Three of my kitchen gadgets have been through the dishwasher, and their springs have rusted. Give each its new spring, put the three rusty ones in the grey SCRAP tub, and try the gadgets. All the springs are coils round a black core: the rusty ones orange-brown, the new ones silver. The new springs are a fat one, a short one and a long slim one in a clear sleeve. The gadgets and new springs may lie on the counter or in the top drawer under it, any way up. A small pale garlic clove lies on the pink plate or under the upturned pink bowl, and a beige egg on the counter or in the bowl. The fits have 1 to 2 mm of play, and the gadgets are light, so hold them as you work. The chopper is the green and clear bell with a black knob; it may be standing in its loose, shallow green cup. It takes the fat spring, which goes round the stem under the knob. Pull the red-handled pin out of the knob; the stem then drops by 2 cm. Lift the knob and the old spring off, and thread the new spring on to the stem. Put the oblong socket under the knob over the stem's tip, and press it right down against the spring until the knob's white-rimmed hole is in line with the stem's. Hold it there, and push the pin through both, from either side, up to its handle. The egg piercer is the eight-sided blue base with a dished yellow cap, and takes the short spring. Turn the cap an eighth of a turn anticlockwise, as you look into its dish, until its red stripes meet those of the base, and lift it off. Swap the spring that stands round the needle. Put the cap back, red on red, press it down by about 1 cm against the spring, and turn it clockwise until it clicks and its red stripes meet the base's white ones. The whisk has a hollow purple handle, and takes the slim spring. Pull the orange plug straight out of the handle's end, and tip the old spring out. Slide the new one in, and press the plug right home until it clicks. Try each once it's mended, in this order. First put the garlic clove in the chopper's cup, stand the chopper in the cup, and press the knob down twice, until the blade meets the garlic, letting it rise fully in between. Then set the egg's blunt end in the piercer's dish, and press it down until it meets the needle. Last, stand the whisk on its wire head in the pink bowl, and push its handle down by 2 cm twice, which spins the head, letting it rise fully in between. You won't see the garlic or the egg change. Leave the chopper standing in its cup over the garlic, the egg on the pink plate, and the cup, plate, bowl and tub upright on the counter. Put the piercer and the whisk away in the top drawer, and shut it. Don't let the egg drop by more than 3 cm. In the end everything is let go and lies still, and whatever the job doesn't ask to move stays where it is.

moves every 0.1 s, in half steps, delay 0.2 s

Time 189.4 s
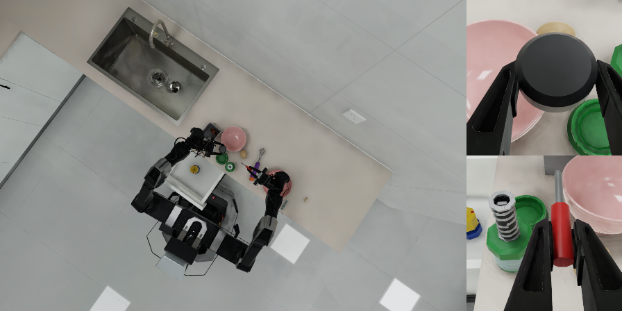C587 R521825255423526558560500580011 L491831277588545482475511404042

L529514410488522508490
L519508440492514504490
L512504462496510502490
L506502480
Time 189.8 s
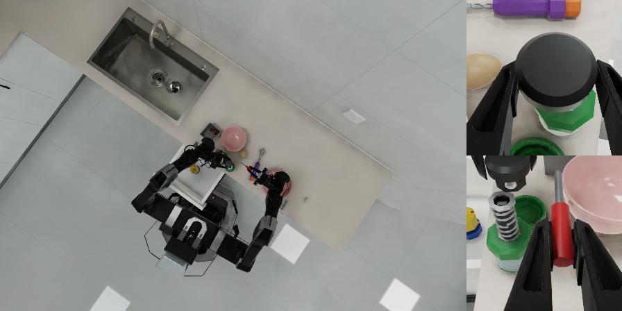C587 R521825255423526558560500580011 L497834259582547466461501408042

L502500490
L502498494
L502498494
L502498494
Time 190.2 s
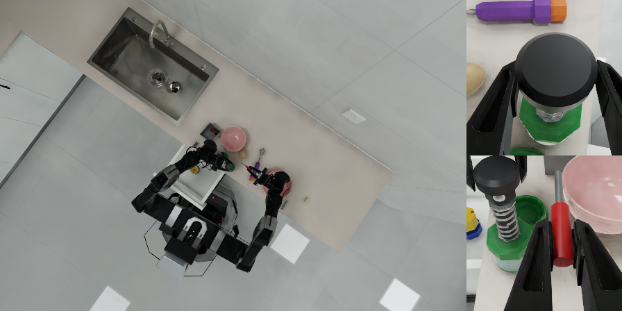C587 R521825255423526558560500580011 L498835256580547463458500409042

L502498494
L502498494
L502498494
L502498494
L502498496
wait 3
L500502498
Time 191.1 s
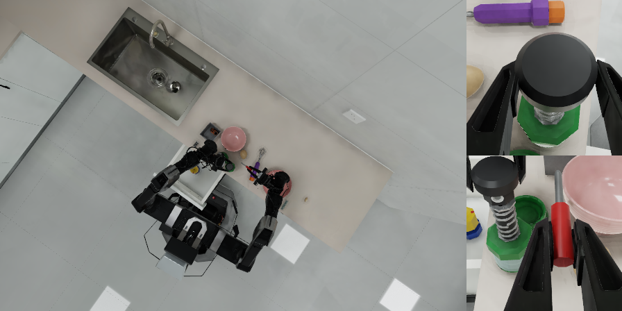C587 R521825255423526558560500580011 L499835255580547463458500409042

hold
L502508498
L502512500498502498490
L500520500
L498526502498500502490
L498528502
L496534502498498506490
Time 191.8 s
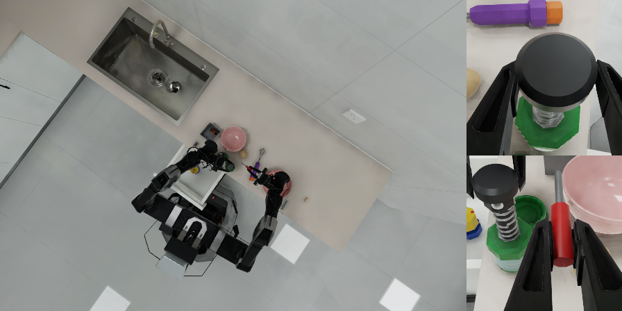C587 R521825255423526558560500580011 L499836255580545461456500410042

L496540502498498508490
L496540502498498508490
L496538502496496508490
L494542502496496510490
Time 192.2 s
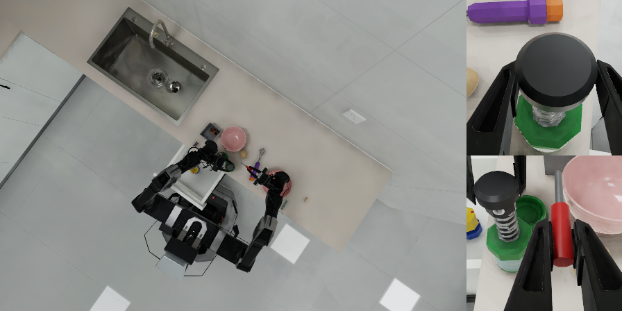C587 R521825255423526558560500580011 L499838255580545461456501410042

L492546502496498510490
L492550500496498512490
L494548500494498512490
L494540500496498510490
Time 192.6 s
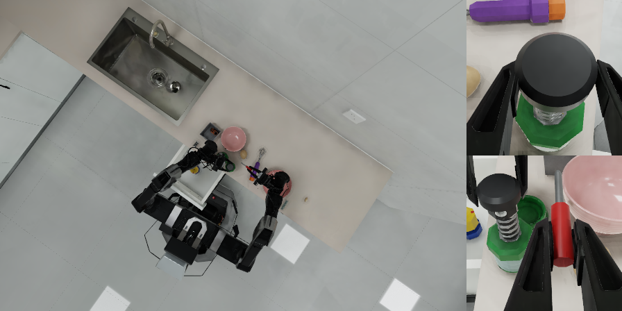C587 R521825255423526558560500580011 L499840255581545461456501410042

L494540500496498510490
L494538500496498510490
L494536500496498510490
L494534500496498508490
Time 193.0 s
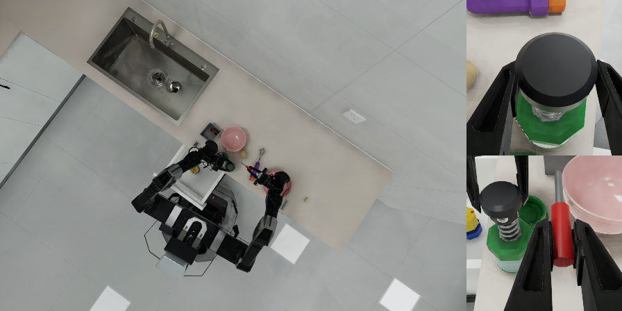C587 R521825255423526558560500580011 L499842255580546461456500410042

L494532500496496508490
L494532500496496510490
L494530500496498510490
L494530500496498510490
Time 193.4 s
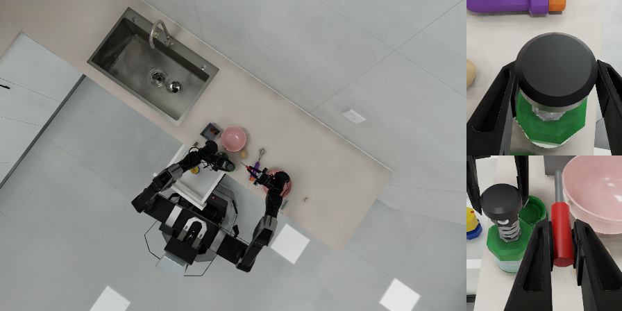C587 R521825255423526558560500580011 L499843255580545461457500410042

L494530500496498508490
L494530500496498508490
L494530500496498508490
L494530500496498510490
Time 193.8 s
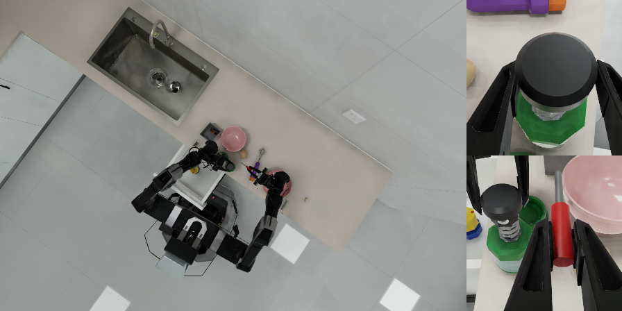C587 R521825255423526558560500580011 L499843255580545461457500410042

L494530500496498510490
L494530500496498510490
L494530500496498508490
L494530500496498508490
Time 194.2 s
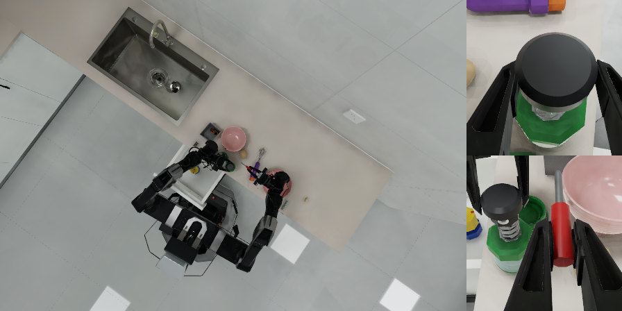C587 R521825255423526558560500580011 L499843255580545461456500410042

R496508498 L494530500496498508490
R494514494 L494530500496498510490
R486528488500496502490 L494530500496498510490
R482536484 L494530500496496508490
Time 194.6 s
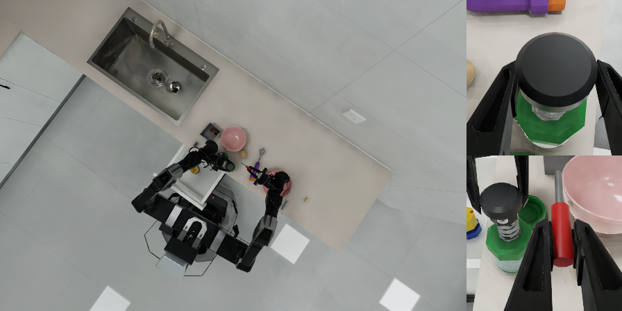C587 R521825255423526558560499580011 L499843255580545461456500410042

R478544480498496500490 L494530500496496508490
R474544478 L494530500498498510490
R472542480500494500490 L494530500496498510490
R474540480 L494530500496498510490
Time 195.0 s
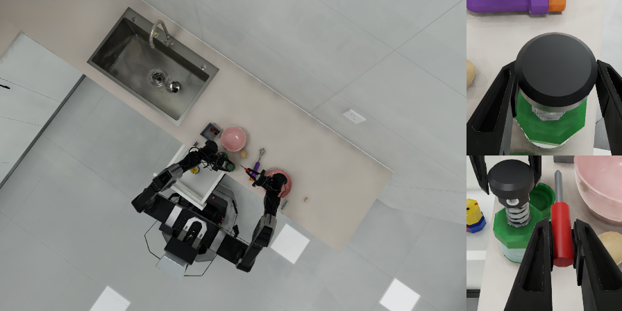C587 R519833252422526557559500581011 L499842255580545461457500410042

R482528486 L494530500496498508490
R484522488 L494530500496498508490
R484518490500496500490 L494530500496498508490
R484520490 L494530500496498510490
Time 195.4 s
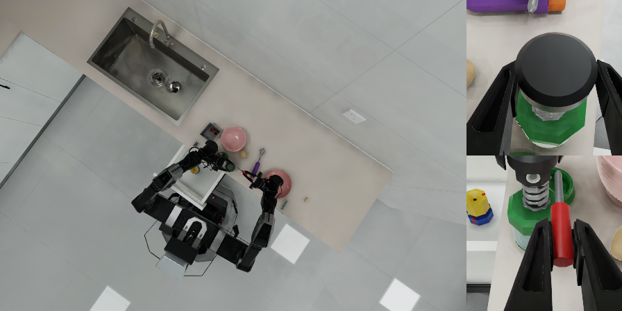C587 R516840249421526556558500582011 L499842255580545461456500410042

R486516492 L494530500496498510490
R488514494 L494530500496498508490
R488512496 L494530500496498508490
R486512496 L494530500496496508490
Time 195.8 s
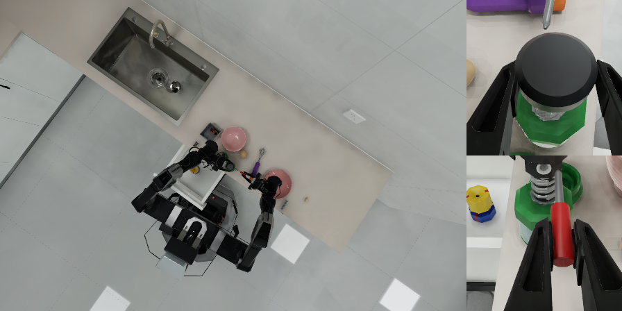C587 R514843248421527555557500582011 L499843255580545461456500410042

R486512496 L494530500496496510490
R486508498 L494530500498498510490
R490504502 L494530500498498510490
R492504502 L494530500496498510490
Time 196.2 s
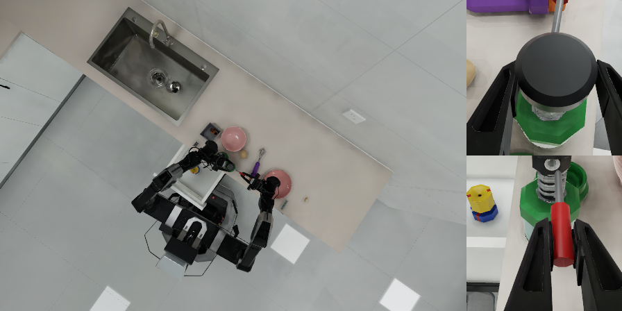C587 R513844247420526555556499583011 L499842255580545461457500410042

R494504500 L494530500496498510490
R496502500 L494532500496498508490
R496502500 L494532500496498508490
R496502500 L494530500496498508490
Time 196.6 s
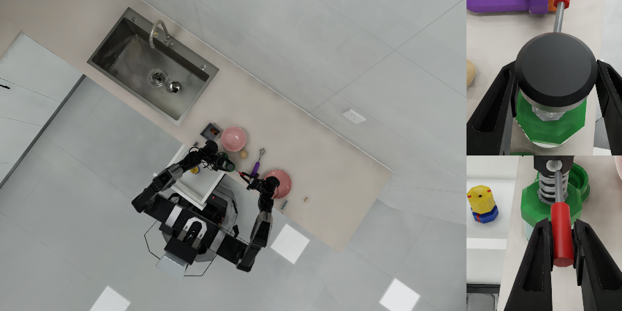C587 R512844247420526555556499583011 L499842255580546461456500410042

R496502500 L494530500496496510490
R496502500 L494530500496496510490
R496502500 L494530500496498510490
R496502500 L494530500496498510490
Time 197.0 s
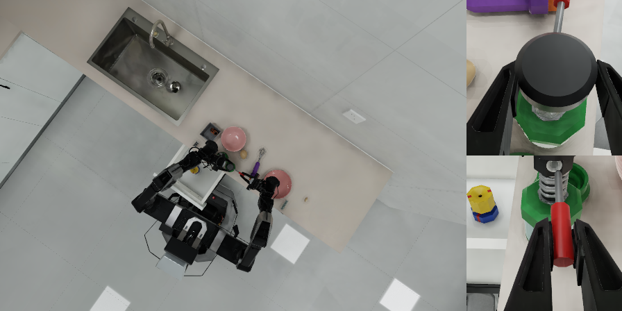C587 R512844247420526554556499583011 L499843255580545461456500410042

L494530500496498508490
L494530500496498508490
L494530500496498508490
L494530500496498510490
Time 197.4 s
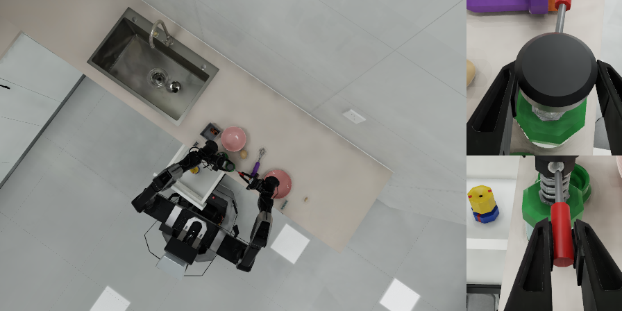C587 R512844247420526554556499583011 L499843255580545461456500410042

L494530500498498510490
R498502500500498500490 L494530500496498510490
L494530500496496508490
R496502502500496502490 L494530500496496508490
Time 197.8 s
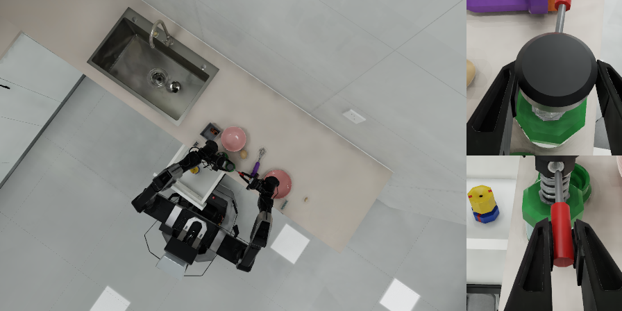C587 R512845247420526554556500583011 L499842255580545461456500410042

R494500504 L494530500496498510490
R490500506 L494530500496498510490
R488498508502496502490 L494530500496498510490
R488496510 L494530500496498508490
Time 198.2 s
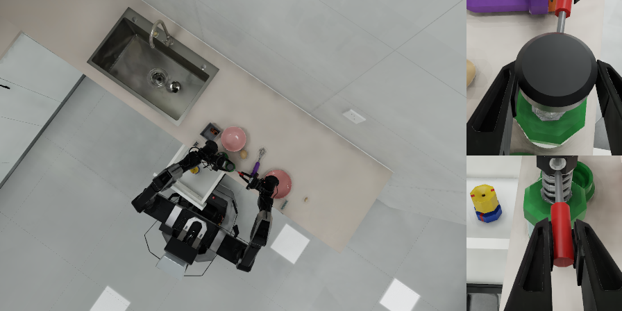C587 R511846248419526553555501583011 L499842255580545461456499410042

R486496510 L494530498496498508490
R480494512 L494530498496498508490
R476494512 L494530496496498510490
R472494512504496498490 L496530492496500510490
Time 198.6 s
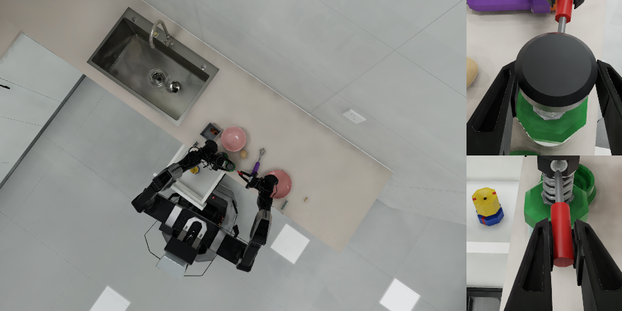C587 R510846249419525553555502584011 L499842256581545462457500410042

R470496512504496498490 L498532488496500510490
R466496512504496498490 L500532486496502508490
R464494512504494498490 L500532482496502508490
R466494508504492498490 L502530478494504508490
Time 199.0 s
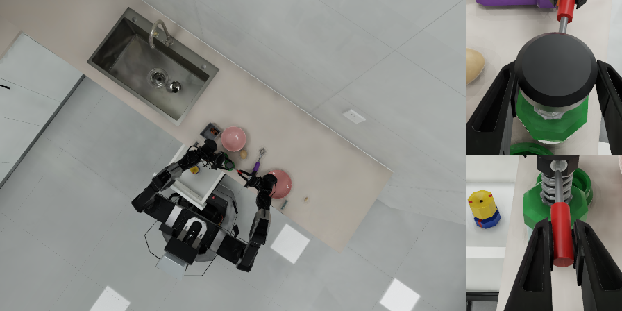C587 R509846250420526554556502583011 L498842258581546463459500409042

R462496508504492500490 L502530476494504508490
R458496509504492500490 L504532474494504508490
R458494509504492498490 L504532472494504508490
R458494507504492498490 L506532470494506508490
